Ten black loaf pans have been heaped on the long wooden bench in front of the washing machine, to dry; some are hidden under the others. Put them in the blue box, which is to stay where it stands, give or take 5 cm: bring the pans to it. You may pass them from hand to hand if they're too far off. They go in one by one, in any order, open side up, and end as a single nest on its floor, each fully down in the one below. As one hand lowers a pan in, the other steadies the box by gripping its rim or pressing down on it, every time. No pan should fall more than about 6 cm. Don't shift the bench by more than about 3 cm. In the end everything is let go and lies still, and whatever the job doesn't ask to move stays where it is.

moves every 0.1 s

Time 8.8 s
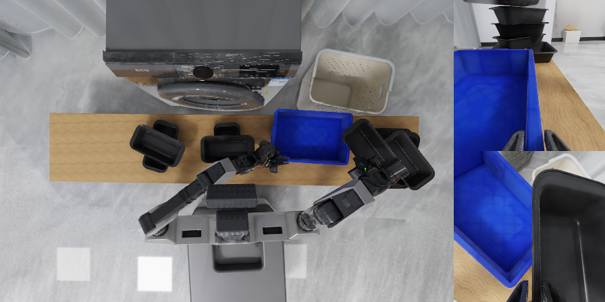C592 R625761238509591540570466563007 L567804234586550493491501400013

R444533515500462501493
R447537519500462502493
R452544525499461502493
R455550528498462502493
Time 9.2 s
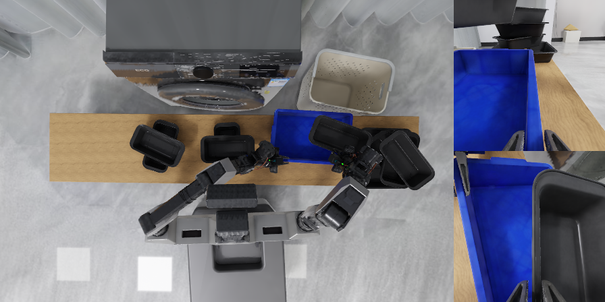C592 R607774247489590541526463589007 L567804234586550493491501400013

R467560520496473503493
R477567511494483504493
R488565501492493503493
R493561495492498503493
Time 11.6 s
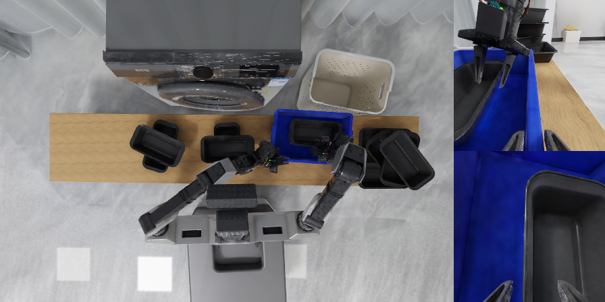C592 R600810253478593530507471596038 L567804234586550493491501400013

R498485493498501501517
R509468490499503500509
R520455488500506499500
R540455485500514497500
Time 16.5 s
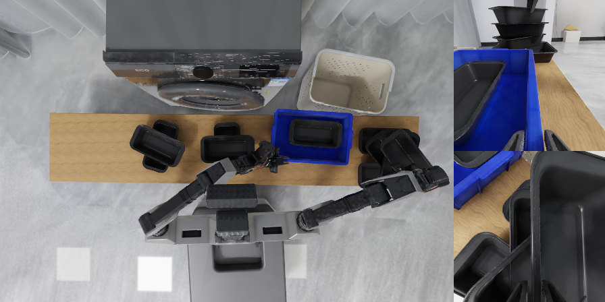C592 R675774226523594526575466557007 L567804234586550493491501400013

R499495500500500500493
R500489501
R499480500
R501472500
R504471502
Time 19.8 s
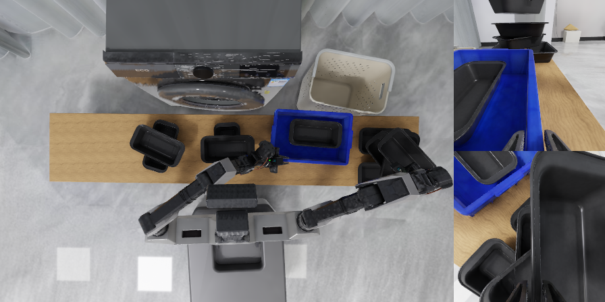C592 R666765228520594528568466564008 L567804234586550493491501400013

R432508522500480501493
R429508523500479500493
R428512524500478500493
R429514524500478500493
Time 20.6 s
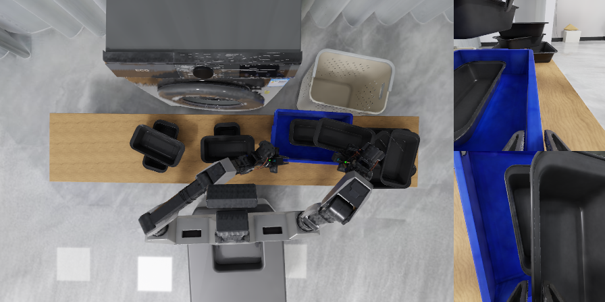C592 R614778246502594535522466591008 L567804234586550493491501400013

R442536519500482501493
R454546514499485502493
R473552504497492502493
R487555496496497502493
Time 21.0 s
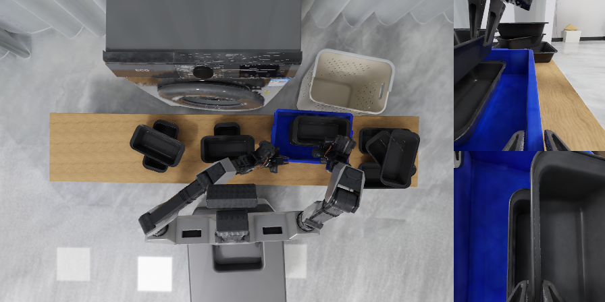C592 R600793253496593538506463593008 L567804234586550493491501400013

R495548492496500501493
R497541492496501501493
R497529493497500502493
R497521494497500501493
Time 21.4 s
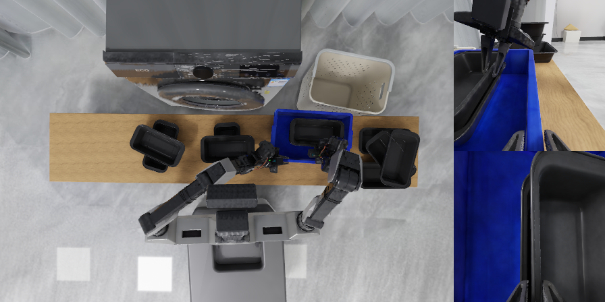C592 R600805252496593536507464593008 L567804234586550493491501400013

R498512495498500501529
R497506496498500501529
R498504495498500500522
R498504495498500500505
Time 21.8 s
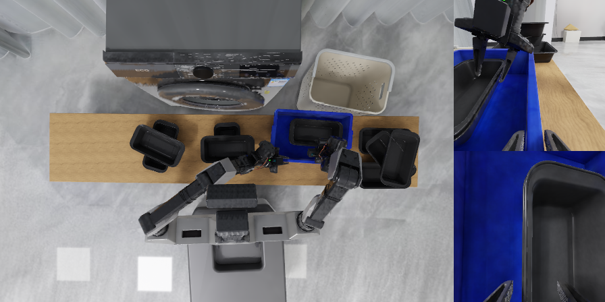C592 R600807253496593537507464593035 L567804234586550493491501400013

R497503495
R497504494
R497504494
R497504494
R498504494
R498504494
R498503494
R498503494
R498504494
R498504494
R498504494
R498494492497501501516
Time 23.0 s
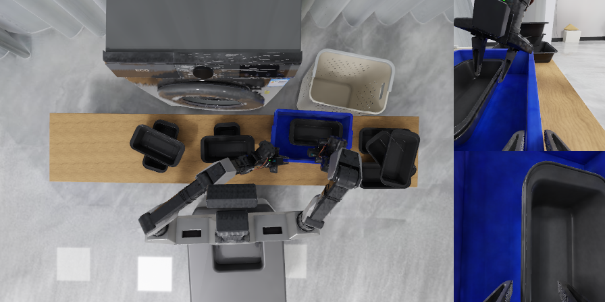C592 R600806252496593536507464593038 L567804234586550493491501400013

R498485491497501501516
R511469491500508501510
R524458490503516501500
R543463490505528502500
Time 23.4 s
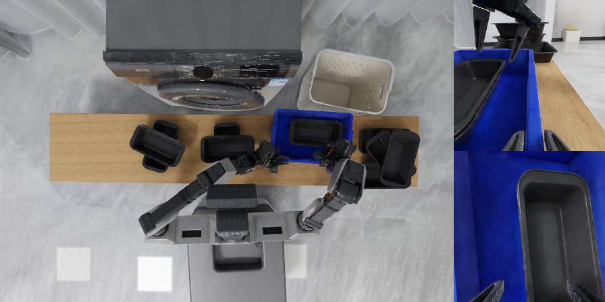C592 R606795249499593538522463590051 L567804234586550493491501400013

R553474490506535503500
R558484488505537503500
R557487486504537504500
R557488486505537505500
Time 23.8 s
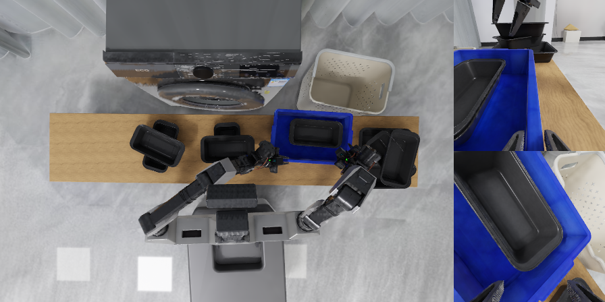C592 R628786247515589544564458564051 L567804234586550493491501400013

R556488486505537505500
R556489485504537505500
R556489486504537505500
R557489486504537505500
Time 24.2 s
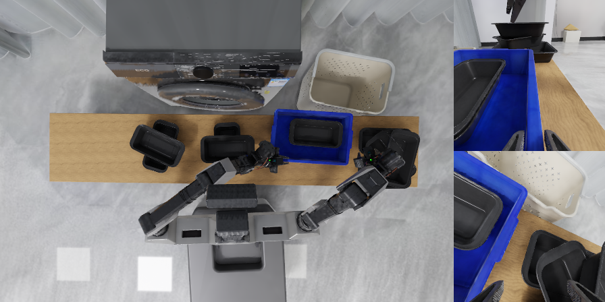C592 R651779243531586539590459518051 L567804234586550493491501400013

R556490487505537505500
R549492488504532504500
R542494488503528504500
R529499490501520504500
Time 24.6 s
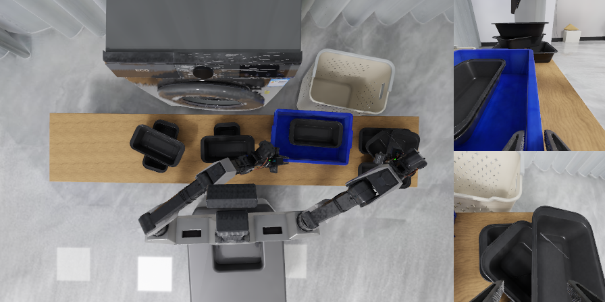C592 R669773240542585530590464477051 L567804234586550493491501400013

R520501493500513503500
R508505495499507503500
R502506496499503502500
R498507496
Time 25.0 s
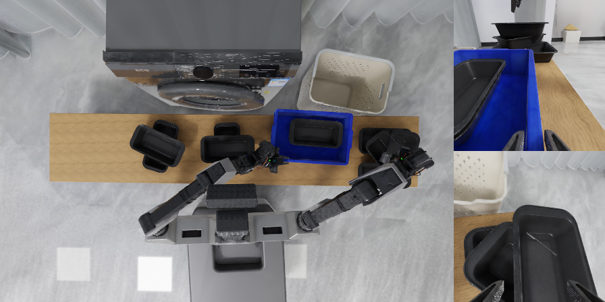C592 R673772240544586528588465470051 L567804234586550493491501400013

R497506496
R498506496
R498506496
R498506496
R498506497
R498506497
R497506497
R497506496
R498506497
R498506497
R496512495499499502500
R495519494499497502500
R495531492498495503500
R496539493498494503500
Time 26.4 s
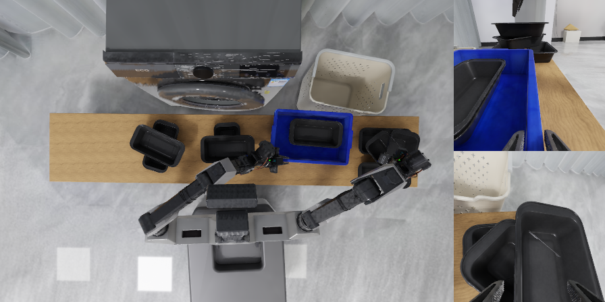C592 R674777239543585531589463475051 L567804234586550493491501400013

R498538495498497503500
R499534498498499504500
R500524500498499503460
R499518499498500503460
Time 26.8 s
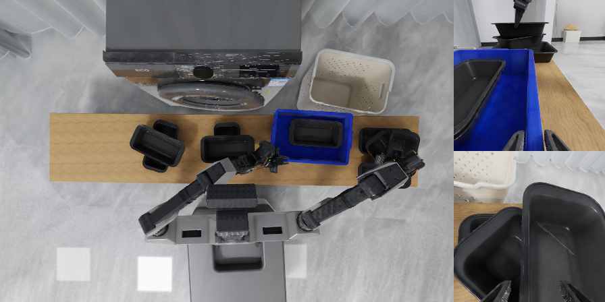C592 R675786239541586531591465478029 L567804234586550493491501400013

R498512498499501502461
R498508499499501501480
R498506498499501501493
R497506498499500502493
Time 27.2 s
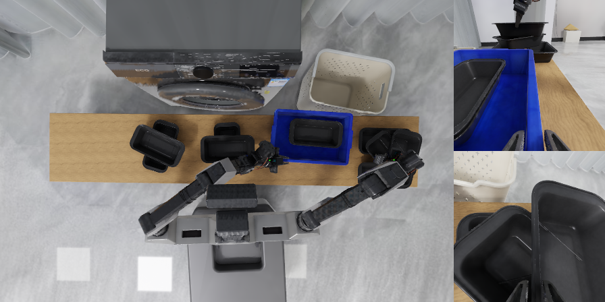C592 R675787240541586532591465478008 L567804234586550493491501400013

R498498499499500502493
R498490499
R497481499
R499473499
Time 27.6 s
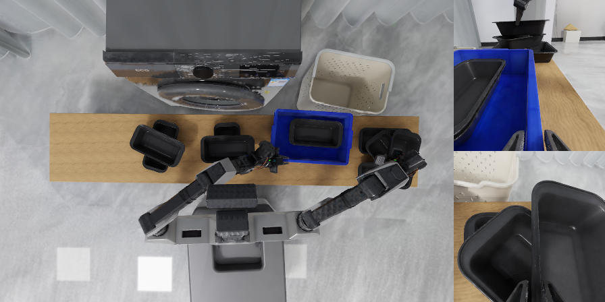C592 R674784239538588530592468478008 L567804234586550493491501400013

R502474501
R502481501
R500493500
hold
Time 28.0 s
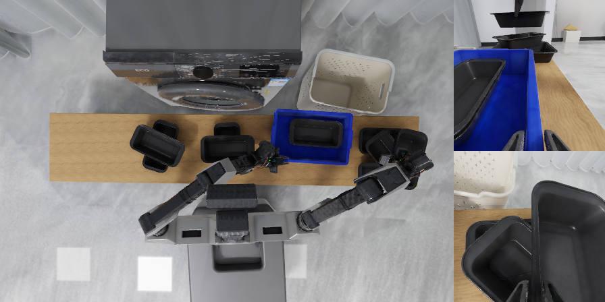C592 R674778239539587531592467478008 L567804234586550493491501400013

hold
hold
R491501499499496500493
R483502500499492500493
R464503503500482500493
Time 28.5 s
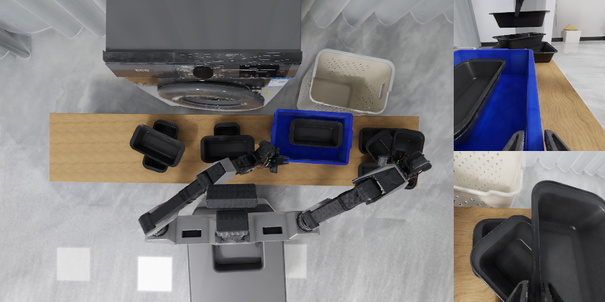C592 R670778239537587534593466487008 L567804234586550493491501400013

R450504504500474500493
R439504505500469501493
R437503505500467500493
R438503506501466500493
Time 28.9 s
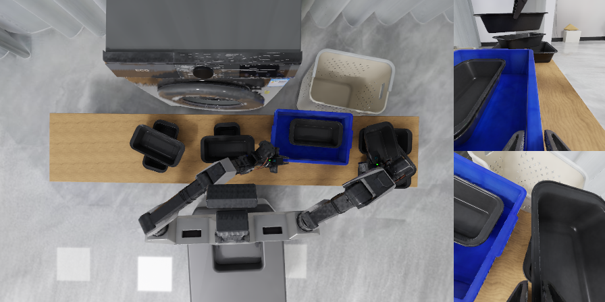C592 R647780241518587546589466529008 L567804234586550493491501400013

R440504506500466501493
R443504507500466501493
R443505508500465501493
R445505509500465501493
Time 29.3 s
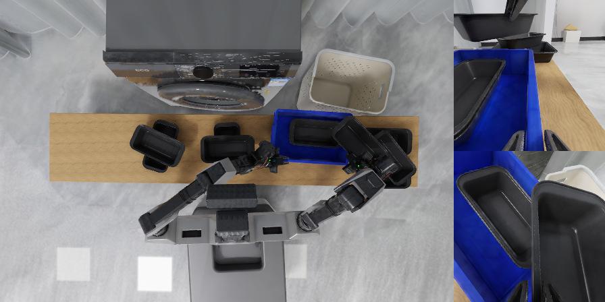C592 R626781244494587549564465569008 L567804234586550493491501400013

R446505510499466502493
R448505513499466502493
R449505516500465502493
R456517516500469502493
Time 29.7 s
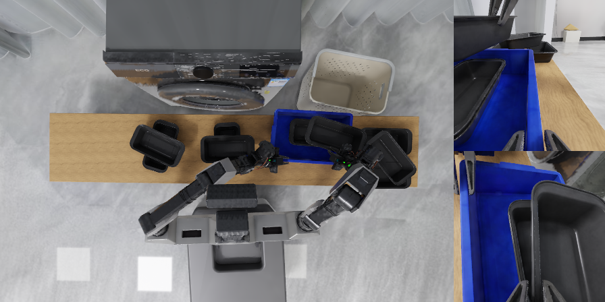C592 R607783249472587541524465590008 L567804234586550493491501400013

R462530514499474502493
R477541506498485502493
R488545500498495502493
R495541495497500502493
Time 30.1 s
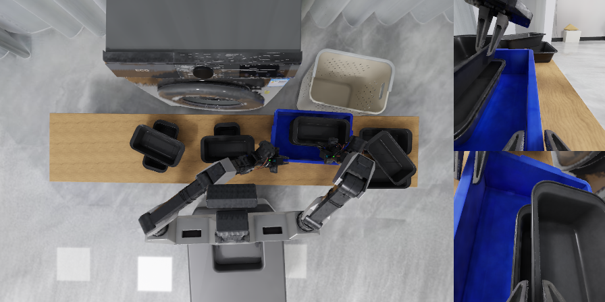C592 R600796253465586536507464593008 L567804234586550493491501400013

R495535493497500502493
R496524495
R496517496
R496510497498500502529
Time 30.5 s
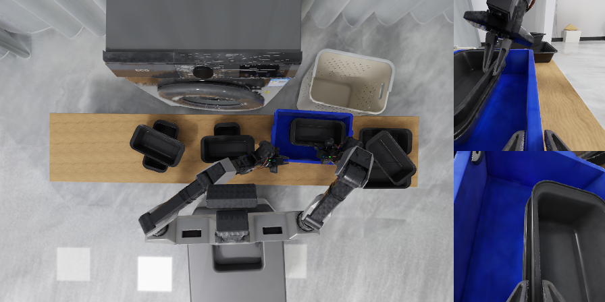C592 R600804252465586536507464593011 L567804234586550493491501400013

R497506497498500501529
R497503496498500501522
R497502496498500501505
R497503496
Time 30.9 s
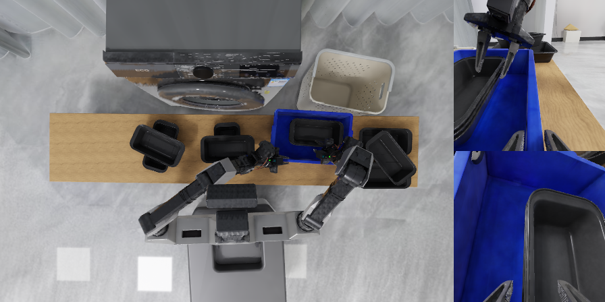C592 R600805252464586536507464593035 L567804234586550493491501400013

R497503496
R497503496
R497503497
R497503496
R497502496
R497502496
R497503497
R497503496
R497503497
R497503497
R498494495499500501516
R500485494499500501516
R515471489498505500510
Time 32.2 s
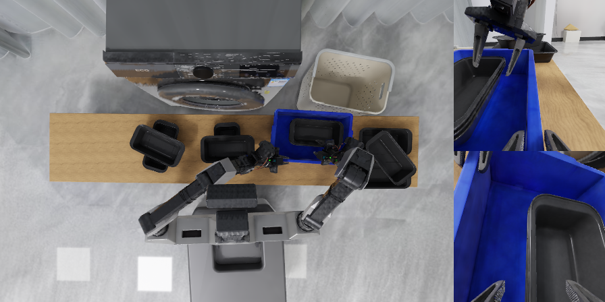C592 R600801250464587534508466594050 L567804234586550493491501400013

R530463485498510498500
R551472481497518494500
R563485478496523493500
R567495475495526493500
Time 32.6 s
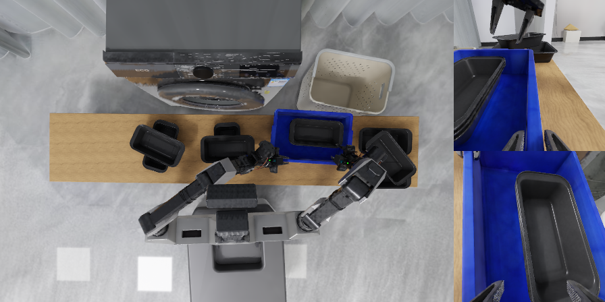C592 R620791244480590539526466590051 L567804234586550493491501400013

R567498472495527494500
R566498472495526494500
R568498471494526494500
R567498472494526494500
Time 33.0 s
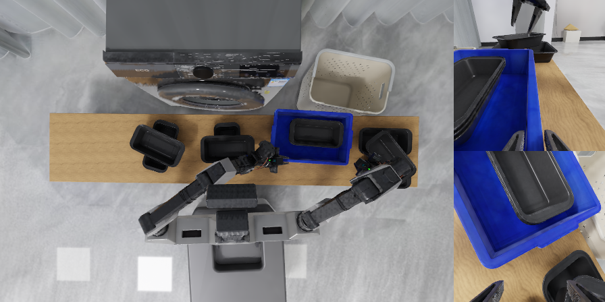C592 R648788235504593537553467578051 L567804234586550493491501400013

R566499472495526495500
R557500475496522496500
R549501478496519496500
R532503484497514498500
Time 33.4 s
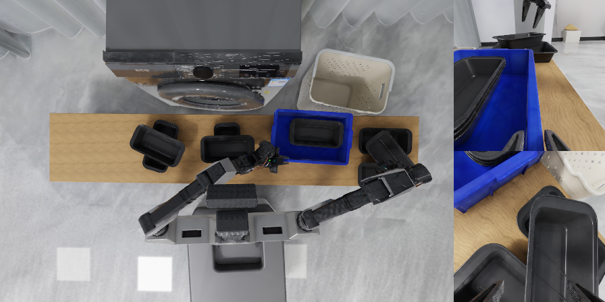C592 R670786227521593530570464562051 L567804234586550493491501400013

R520504489498509500500
R508505493498505502500
R501505496499502502500
R497505497
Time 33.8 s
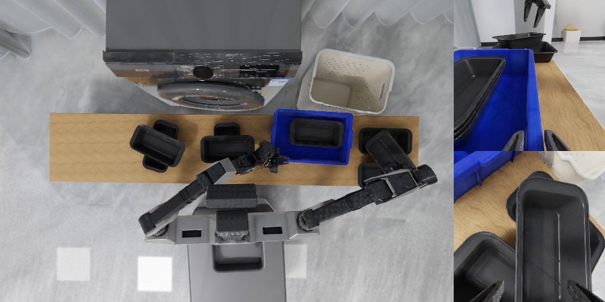C592 R674786226524593528573464559051 L567804234586550493491501400013

R497505497
R497505497
R497505497
R497505497
R497504497
R497505497
R497505497
R497505497
R497505497
R497505497
R497504498
R498502499
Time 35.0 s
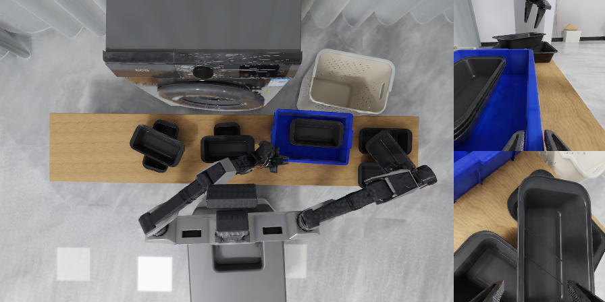C592 R674786225523593527573465558051 L567804234586550493491501400013

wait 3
R498507501
R498513502
R498524504
R498532505
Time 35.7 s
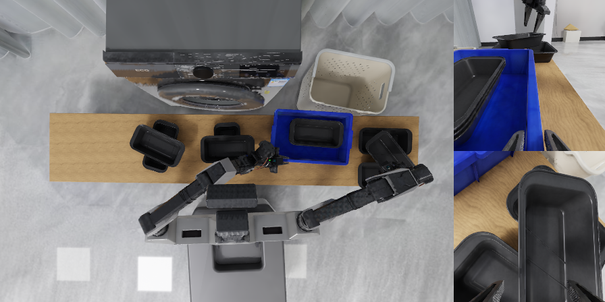C592 R674792226524593527573464558051 L567804234586550493491501400013

R499531505
R500526504
R501517503499500500460
R500511503499500500460
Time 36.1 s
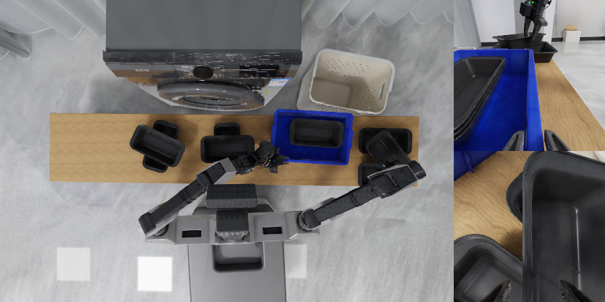C592 R675800228523594527574465558029 L567804234586550493491501400013

R499506502500500500462
R500503501500500500480
R500501501500500500493
R500501501500500500493
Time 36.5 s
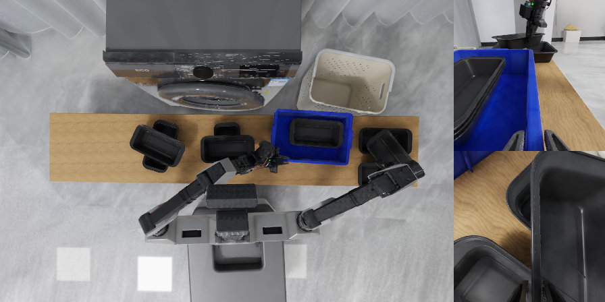C592 R675801228523594527574466558007 L567804234586550493491501400013

R500492500500500500493
R499483500
R499467500
R503451503
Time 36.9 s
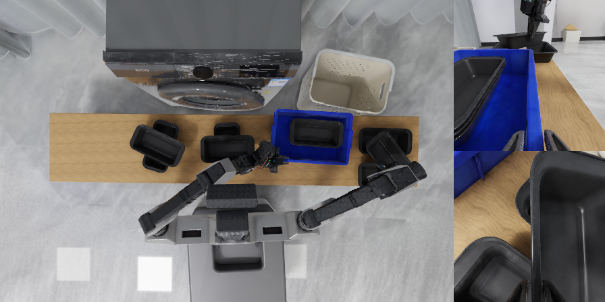C592 R672796226519595524576471557008 L567804234586550493491501400013

R508452506502499496493
R507464506502499496493
R503482503
R502491502
